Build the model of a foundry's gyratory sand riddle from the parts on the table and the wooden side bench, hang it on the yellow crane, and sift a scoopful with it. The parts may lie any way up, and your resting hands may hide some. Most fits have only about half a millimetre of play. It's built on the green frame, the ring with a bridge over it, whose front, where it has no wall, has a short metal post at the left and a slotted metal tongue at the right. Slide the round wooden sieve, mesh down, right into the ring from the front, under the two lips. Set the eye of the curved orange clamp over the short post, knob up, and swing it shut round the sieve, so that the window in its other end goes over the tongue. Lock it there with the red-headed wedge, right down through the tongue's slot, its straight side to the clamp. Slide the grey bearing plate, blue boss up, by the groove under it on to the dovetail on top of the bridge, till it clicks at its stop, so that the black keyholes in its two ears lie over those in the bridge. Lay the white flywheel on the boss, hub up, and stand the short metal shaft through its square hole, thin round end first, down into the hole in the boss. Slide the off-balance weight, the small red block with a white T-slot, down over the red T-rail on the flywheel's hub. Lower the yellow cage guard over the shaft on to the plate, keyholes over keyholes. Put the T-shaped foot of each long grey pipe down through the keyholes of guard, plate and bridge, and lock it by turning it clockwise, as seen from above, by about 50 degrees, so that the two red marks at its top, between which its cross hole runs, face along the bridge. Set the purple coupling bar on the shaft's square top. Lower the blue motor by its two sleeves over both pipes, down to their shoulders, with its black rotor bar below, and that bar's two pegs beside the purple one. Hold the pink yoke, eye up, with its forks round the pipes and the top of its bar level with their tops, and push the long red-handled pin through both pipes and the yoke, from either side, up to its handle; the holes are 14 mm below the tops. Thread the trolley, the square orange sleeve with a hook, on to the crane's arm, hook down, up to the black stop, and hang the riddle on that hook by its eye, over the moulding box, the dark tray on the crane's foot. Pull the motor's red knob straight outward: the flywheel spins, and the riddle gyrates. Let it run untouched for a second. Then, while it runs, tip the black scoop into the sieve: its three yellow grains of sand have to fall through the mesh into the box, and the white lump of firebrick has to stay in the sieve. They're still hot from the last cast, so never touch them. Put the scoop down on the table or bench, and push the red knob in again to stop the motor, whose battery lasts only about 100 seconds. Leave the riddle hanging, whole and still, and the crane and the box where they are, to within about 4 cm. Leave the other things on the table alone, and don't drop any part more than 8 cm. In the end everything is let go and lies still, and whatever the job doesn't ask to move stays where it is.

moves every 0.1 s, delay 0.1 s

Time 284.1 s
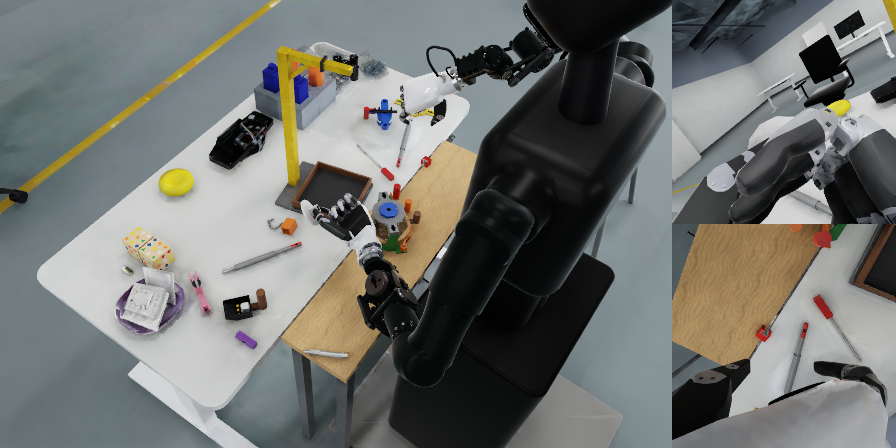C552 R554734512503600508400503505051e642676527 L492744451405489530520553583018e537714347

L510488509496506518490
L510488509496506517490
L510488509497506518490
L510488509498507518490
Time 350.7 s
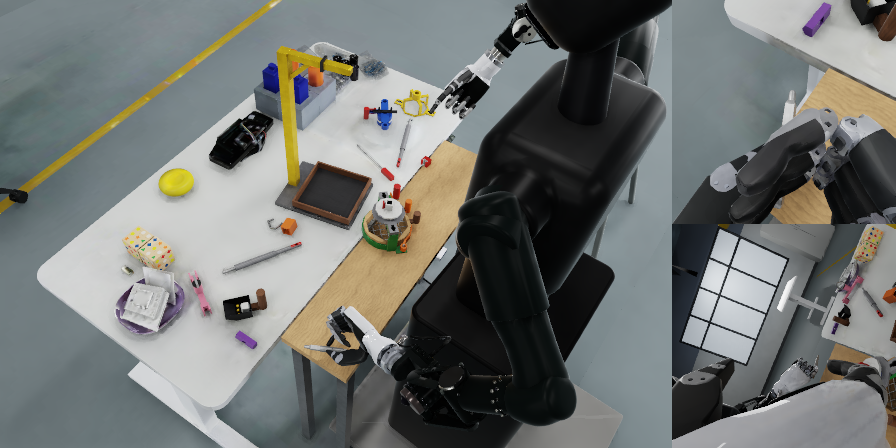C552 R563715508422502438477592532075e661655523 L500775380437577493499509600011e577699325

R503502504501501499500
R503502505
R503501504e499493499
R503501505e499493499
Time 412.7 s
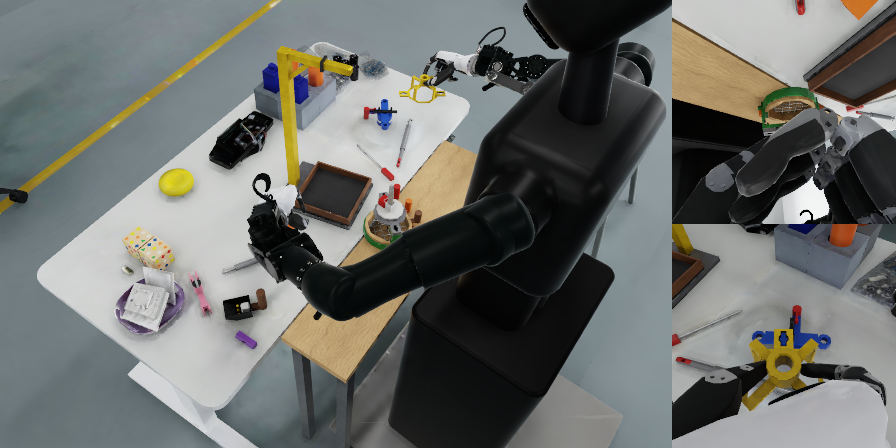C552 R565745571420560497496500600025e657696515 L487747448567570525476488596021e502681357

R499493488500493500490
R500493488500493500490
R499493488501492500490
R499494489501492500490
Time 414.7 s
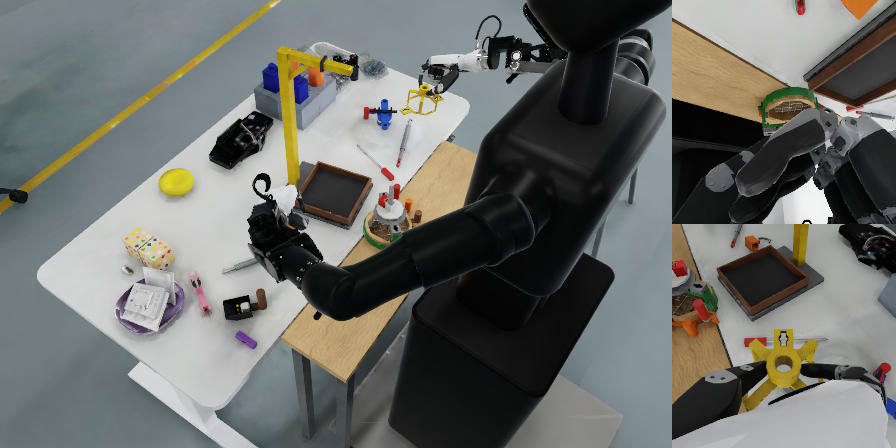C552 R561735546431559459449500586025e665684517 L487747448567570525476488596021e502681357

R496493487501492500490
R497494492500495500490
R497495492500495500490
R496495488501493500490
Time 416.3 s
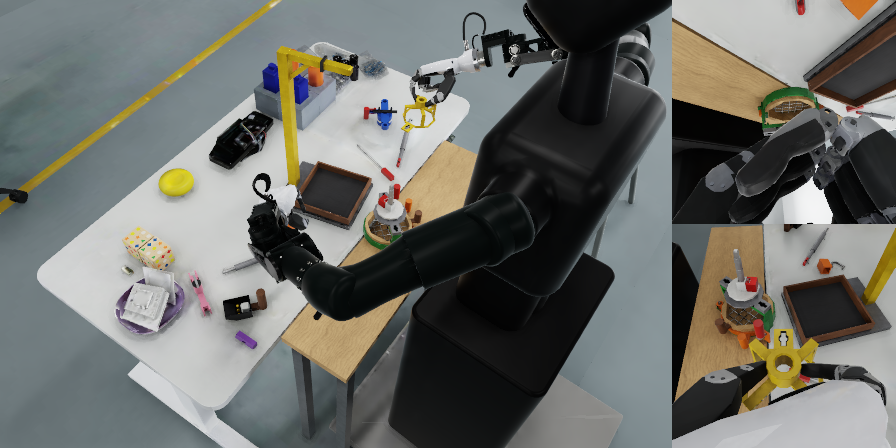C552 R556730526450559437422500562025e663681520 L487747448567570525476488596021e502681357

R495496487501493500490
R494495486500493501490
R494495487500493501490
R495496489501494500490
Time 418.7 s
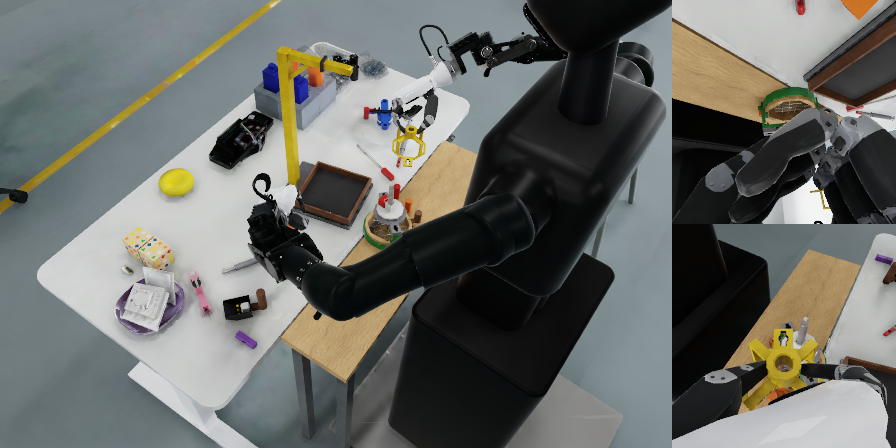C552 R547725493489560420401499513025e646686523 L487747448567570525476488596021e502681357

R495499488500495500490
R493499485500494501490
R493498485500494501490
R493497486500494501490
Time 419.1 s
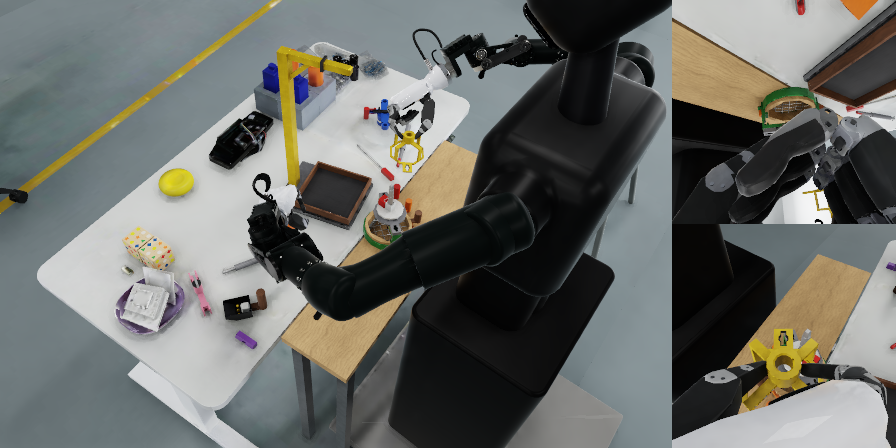C552 R545725489495560420400499506025e643688523 L487747448567570525476488596021e502681357

R494498486500494500490
R494498488500495500490
R494498488500495501490
R494499487501495501490
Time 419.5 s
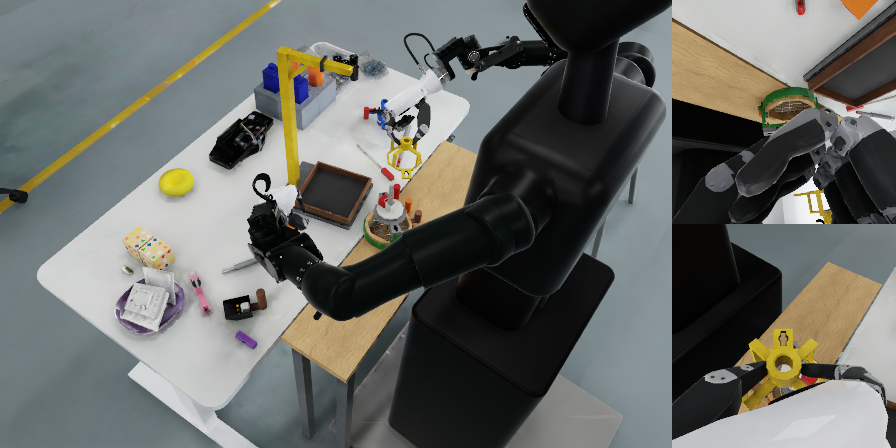C552 R543724483501559419400499498025e638689523 L487747448567570525476488596021e502681357

R493499486501494500490
R493499486500494500490
R492499486500495501490
R493500487500496501490
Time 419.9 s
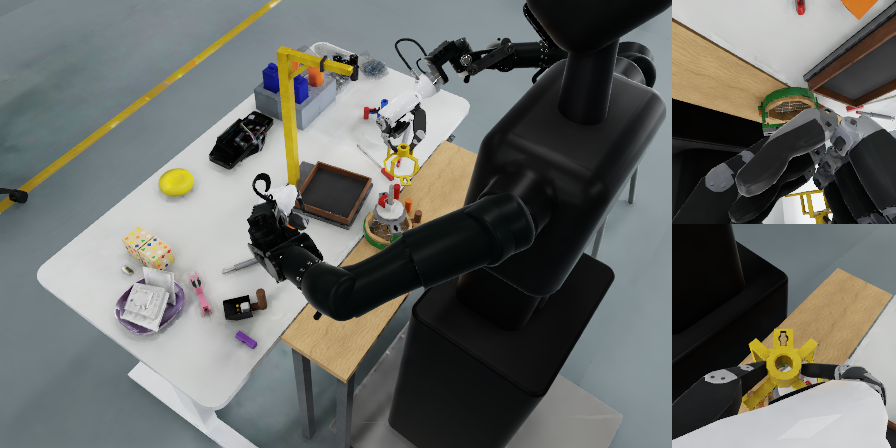C552 R541725478507560420400499491025e633690522 L487747448567570525476488596021e502681357

R494501488500496501490
R495502491500497500490
R495501492
R495501493501498501490
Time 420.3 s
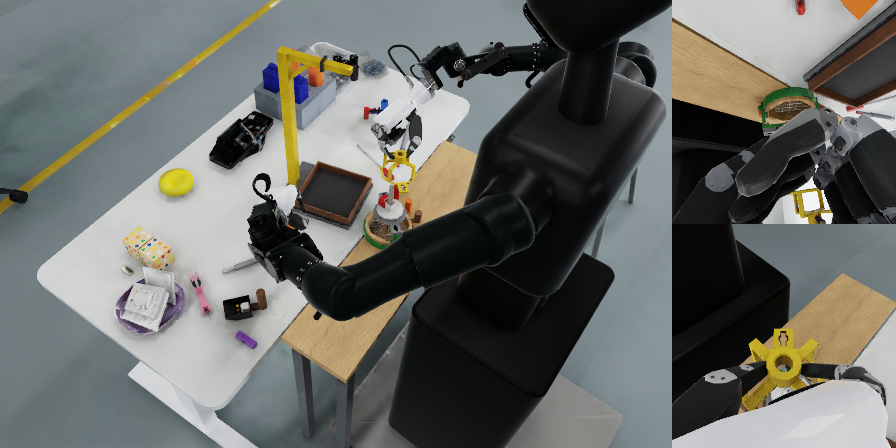C552 R539726474510559420401499486025e629691521 L487747448567570525476488596021e502681357

R496501493
R495501494500498500490
R495501494
R496501495500498501490
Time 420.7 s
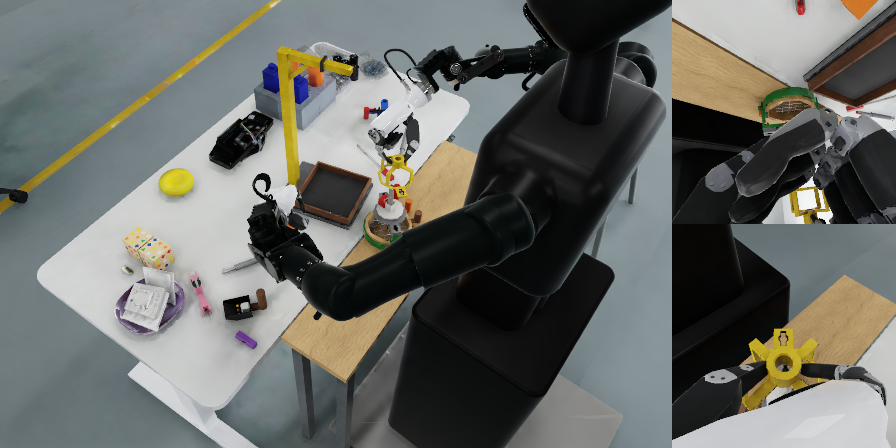C552 R538727471512559421401499484025e626692521 L487747448567570525476488596021e502681357

R497502495
R497503497
R498504497
R498506498
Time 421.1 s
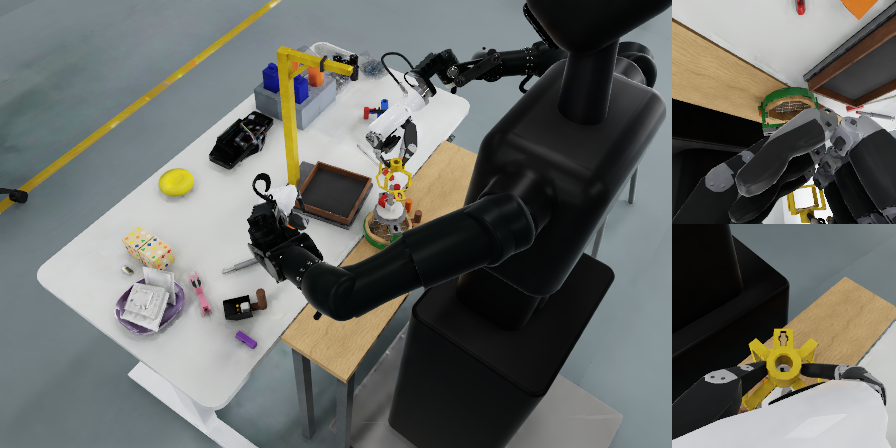C552 R537728470513560421402498482025e625693520 L487747448567570525476488596021e502681357

R499508498500499500490
R499509499
R499509499
R499507499
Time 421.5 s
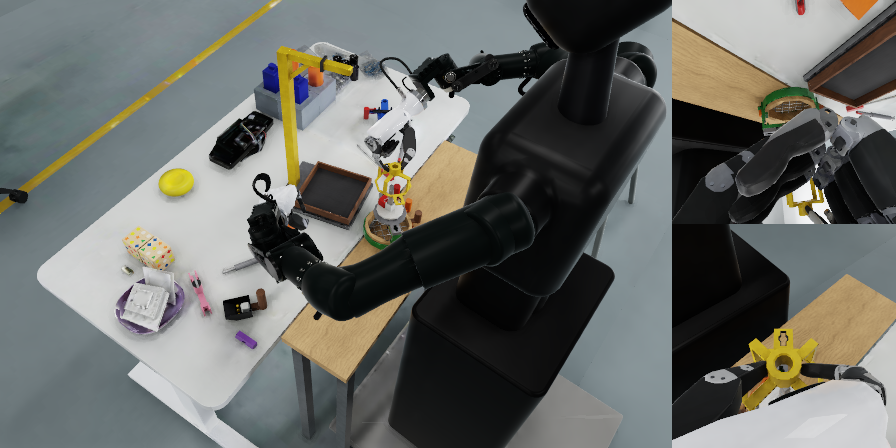C552 R536731469514560421402498482025e624693519 L487747448567570525476488596021e502681357

R500506499
R500506500
R500507500
R499506500
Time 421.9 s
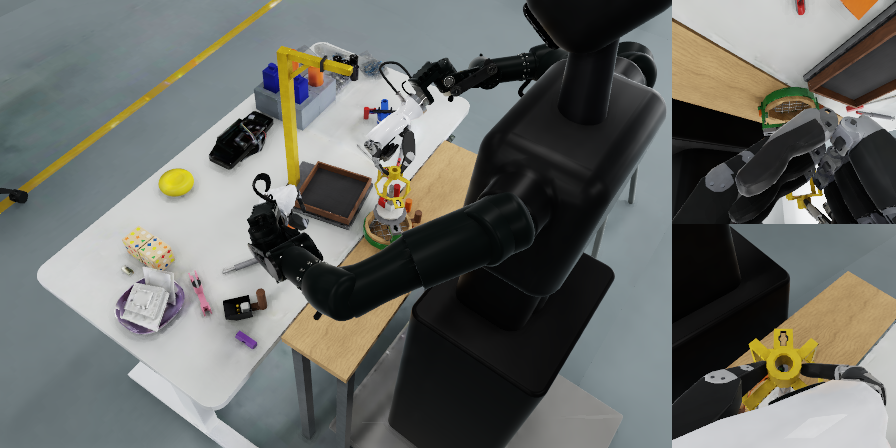C552 R536733469514560421402498481025e624694519 L487747448567570525476488596021e502681357

R499506499
R500505499
R500504500
R500504500
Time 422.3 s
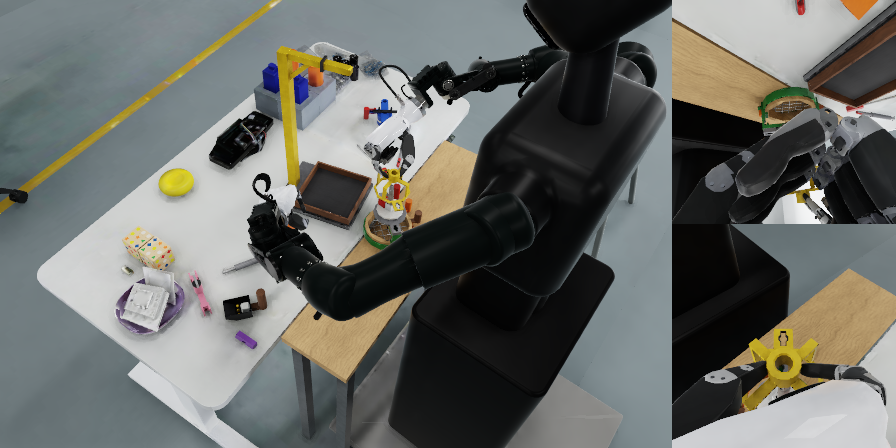C552 R536735469514560421402498482025e624695518 L487747448567570525476488596021e502681357

R500505500
R500505499
R499505500
R500503500
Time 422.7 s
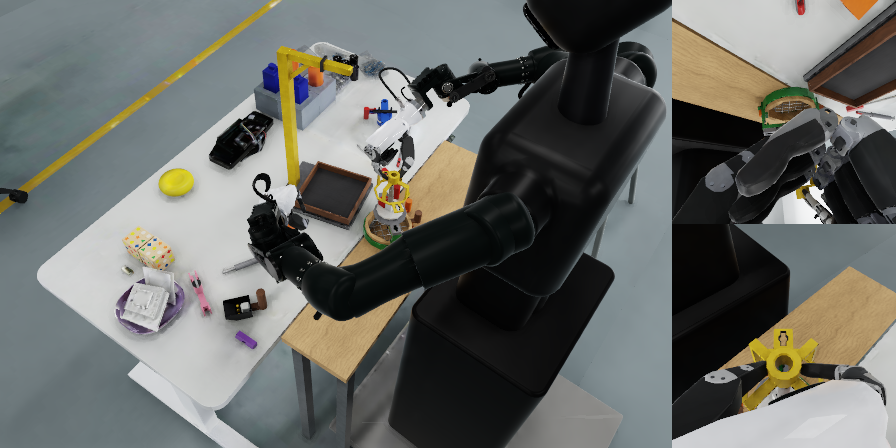C552 R536737469514560421402498482025e624696518 L487747448567570525476488596021e502681357

R500503500
R500504499
R500505500
R500505500
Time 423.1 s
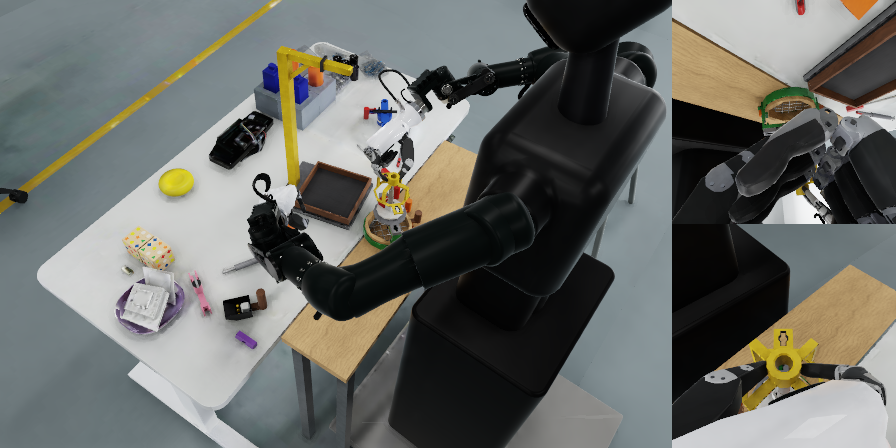C552 R536739469514560421402498482025e623696518 L487747448567570525476488596021e502681357

R499503500
hold
hold
hold
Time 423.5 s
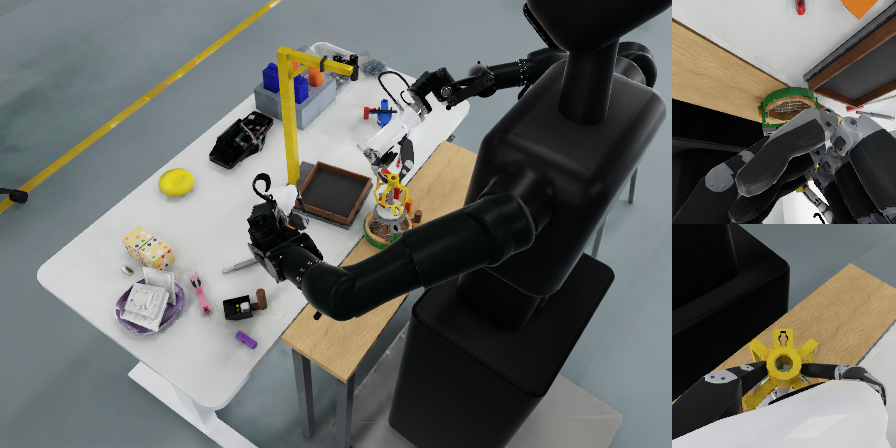C552 R536740469514560421402498482025e623696517 L487747448567570525476488596021e502681357

hold
R500501499
R499501499501499500490
R500501500
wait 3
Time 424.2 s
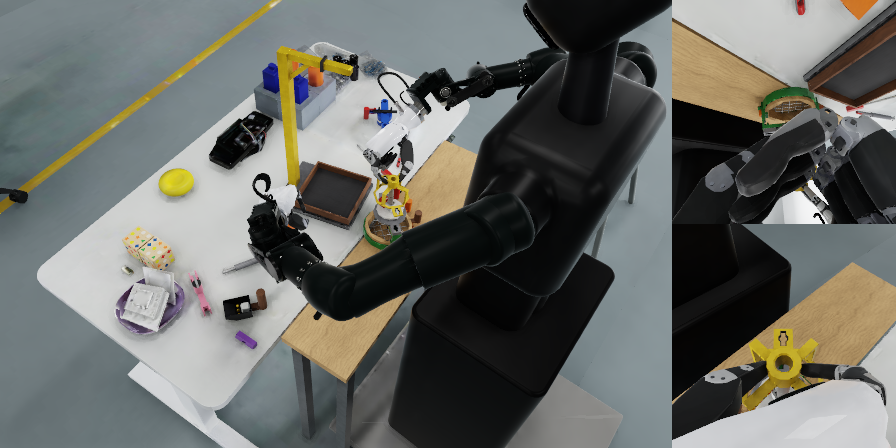C552 R536740469514560421402498481025e623696517 L487747448567570525476488596021e502681357

R499502500
R500504500
R500504500
R500504500
R500505499
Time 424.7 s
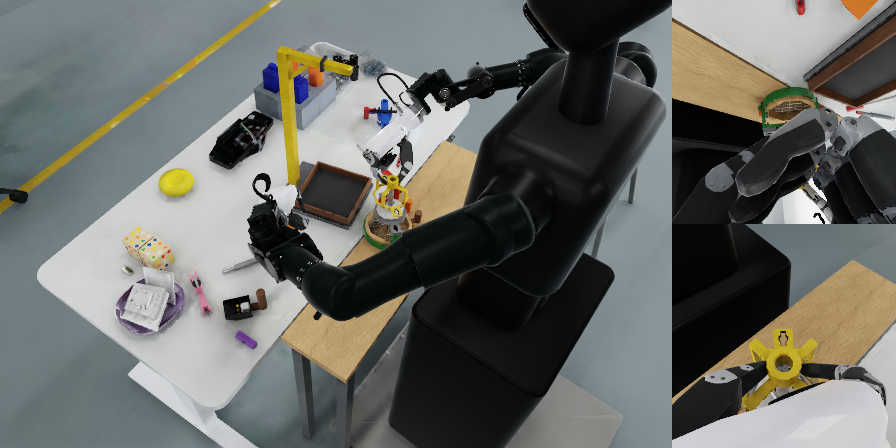C552 R536741469514560422402498481025e623697517 L487747448567570525476488596021e502681357

R500505499
R501505499
R501505499
R501505499
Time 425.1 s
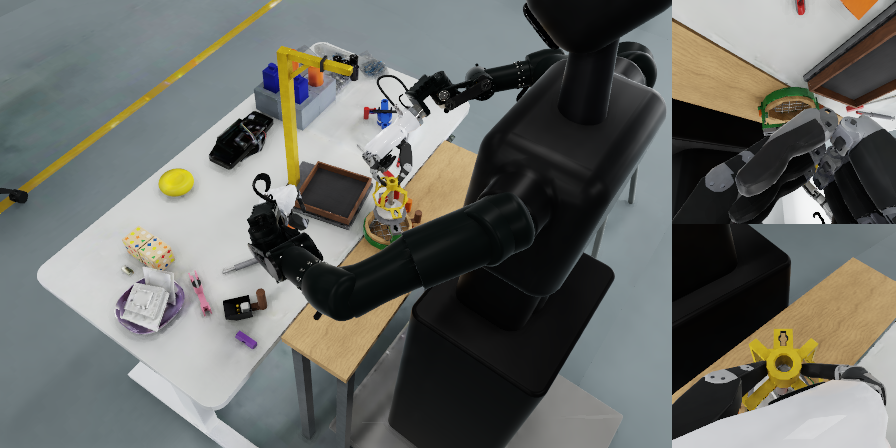C552 R536743469514561422402498481025e622697517 L487747448567570525476488596021e502681357

R501505499
R501504499
R502505499
R502505499
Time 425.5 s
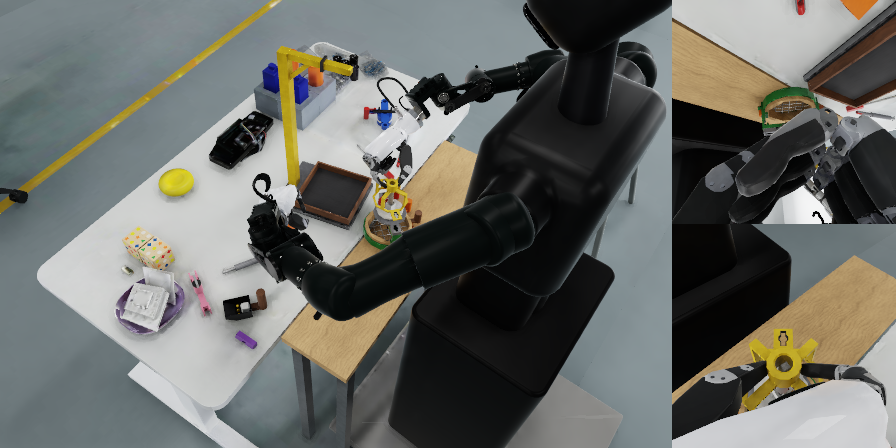C552 R536744469514560422402498481025e622698516 L487747448567570525476488596021e502681357

R502506499
R501505499
R501504499
R501504499
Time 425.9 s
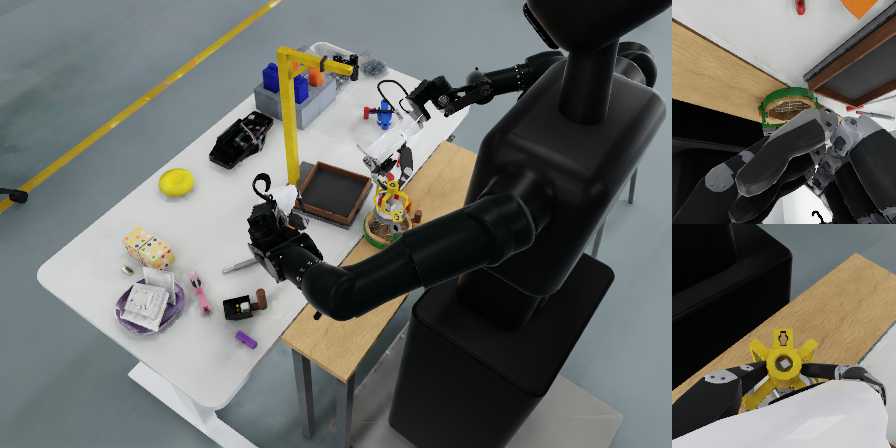C552 R536746469514560422402498481025e622698516 L487747448567570525476488596021e502681357

R501505499
R500506499
R500506498
R501504498
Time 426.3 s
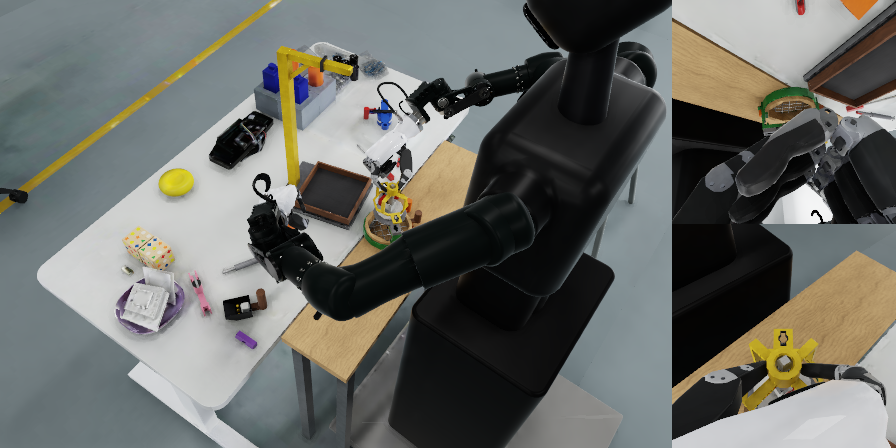C552 R536748469514561422402498481025e622699515 L487747448567570525476488596021e502681357

R501504499
R501505499
R501506499
R501505499
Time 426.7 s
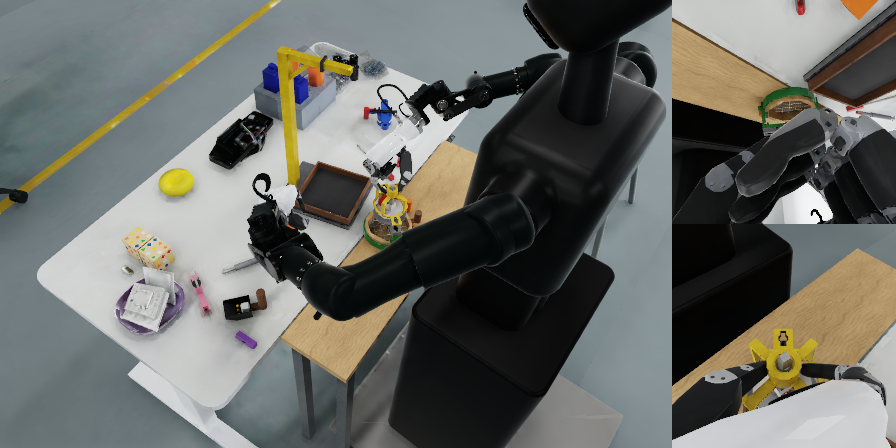C552 R536749469514561422402498481025e622699515 L487747448567570525476488596021e502681357

R500504499
R500505499
R501505499
R501505499
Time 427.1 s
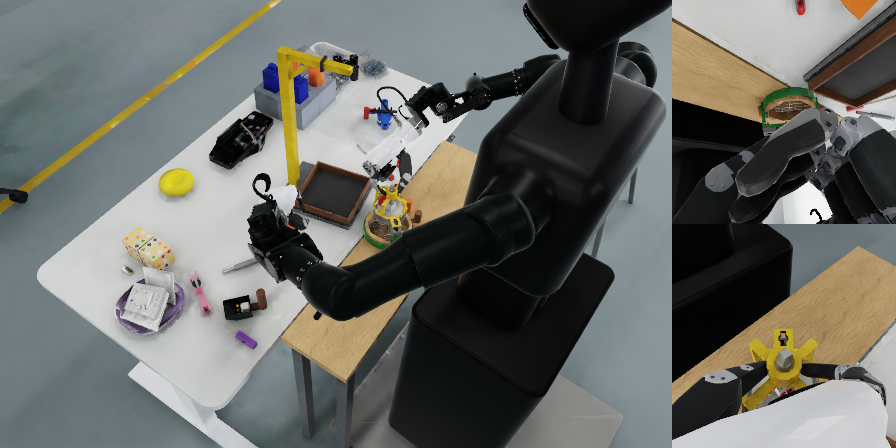C552 R536751469514560422402498481025e621700514 L487747448567570525476488596021e502681357

R501505498
R501505498
R501505499
R500505499e498497501
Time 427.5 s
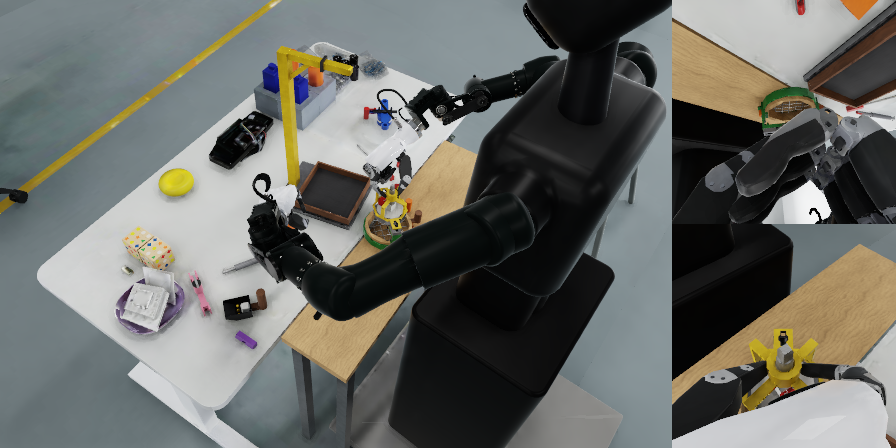C552 R536752469514560422402498481025e621700514 L487747448567570525476488596021e502681357

R500505499e498497501
R499503501
R500503500
hold
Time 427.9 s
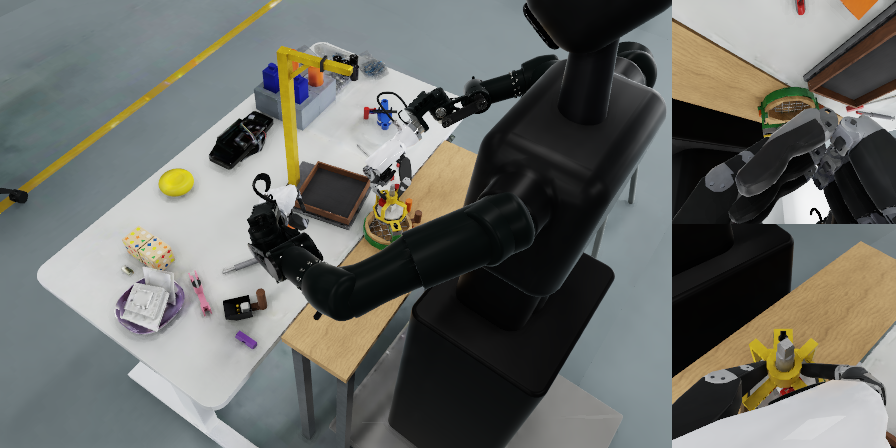C552 R536754469514560422402498481025e620700514 L487747448567570525476488596021e502681357

hold
hold
hold
hold
R500501499
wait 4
R500502501
R500503501
R500502500
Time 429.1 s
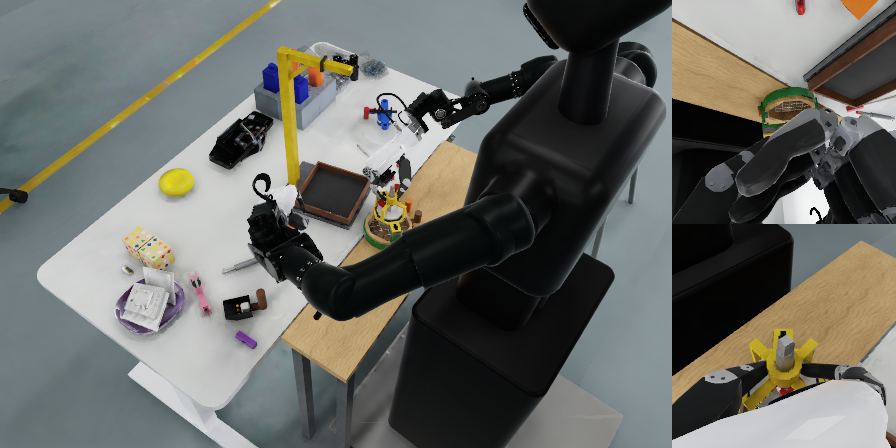C552 R536755469514560421402498481025e620700514 L487747448567570525476488596021e502681357

hold
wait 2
R500500500501500500516
R500500500501500500516
R500500500500500500514
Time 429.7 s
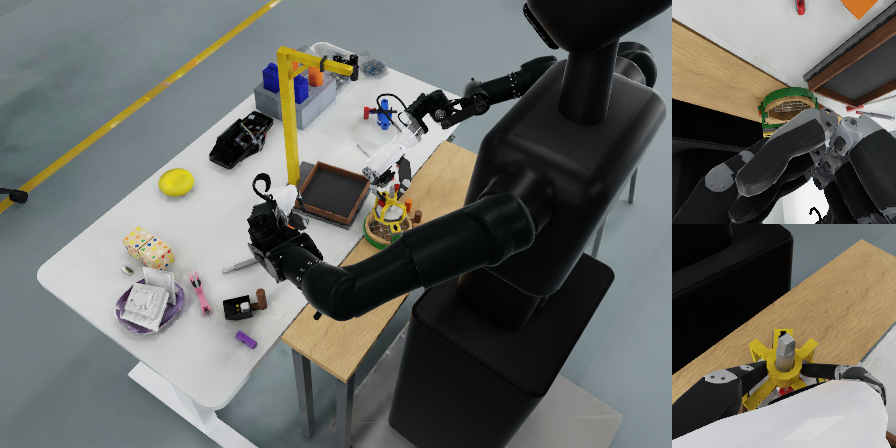C552 R536755469514561422402498481027e620700514 L487747448567570525476488596022e502681357

hold
hold
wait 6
L491499489497497502509
L481497477495493504509
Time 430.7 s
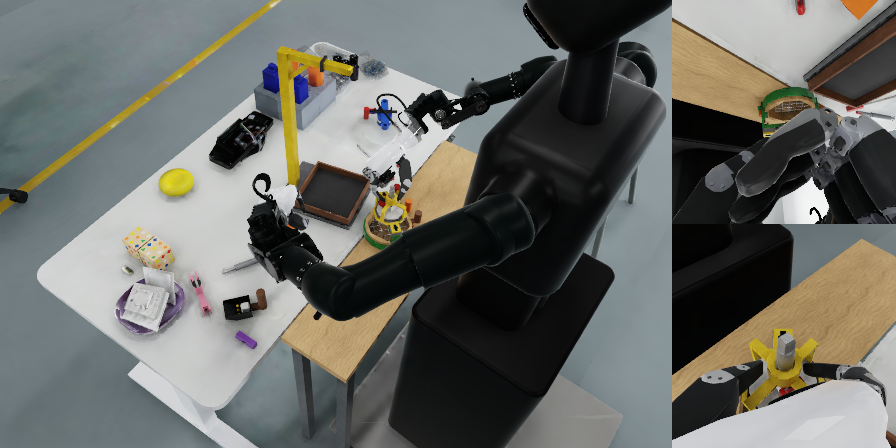C552 R536755469514561422402498481032e620700514 L486747448566571525475489596022e503680356

L476496471493492505506
L486497481496495502500
L486498482496495503512
L482499476494493505511
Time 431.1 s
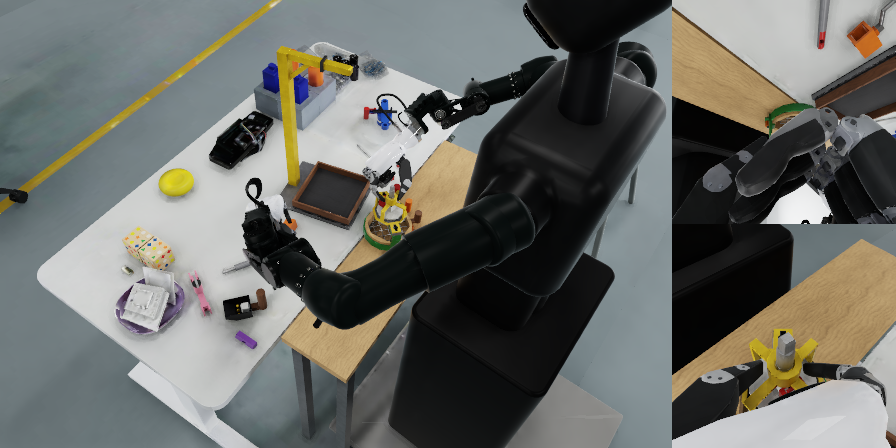C552 R536755469514561422402498481032e620700514 L479746439560576526467494594029e503675351

L477499470493492506507
L487499481495495503500
L487502480495495503512
L483504476494493505512
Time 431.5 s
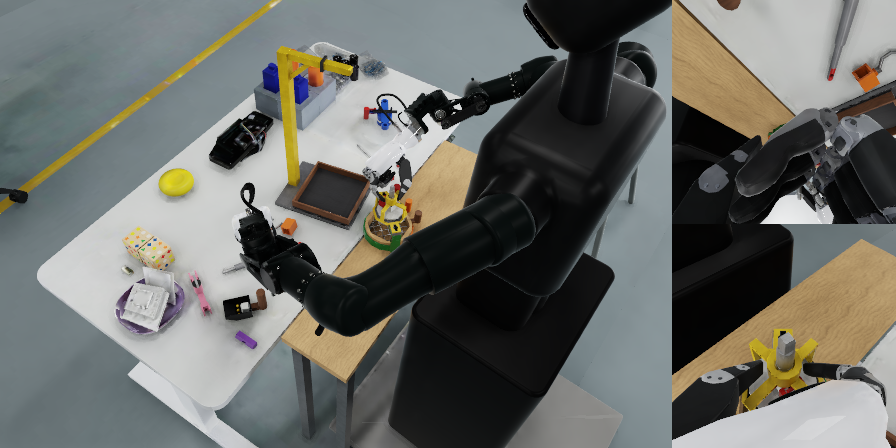C552 R536755469514561422402498481032e620700514 L472746430553581524459499591037e505672346

L479505470493491507507
L483508470492491507512
L483511470492491507511
L486511475494492506507
